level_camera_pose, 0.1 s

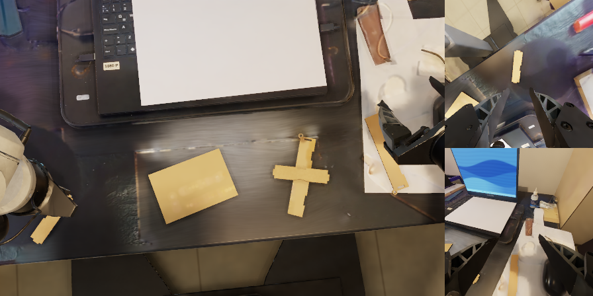R 260 803 238, -30 59 75, 93 1 37, 82. L -257 870 107, 1 100 4, -90 -1 44, 43. Camera 951, 0 98 20, 100 0 0
R565701309470559575593501537082 L436718277501600504410499544043

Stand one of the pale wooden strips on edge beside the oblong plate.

L436723275500600500417500556042
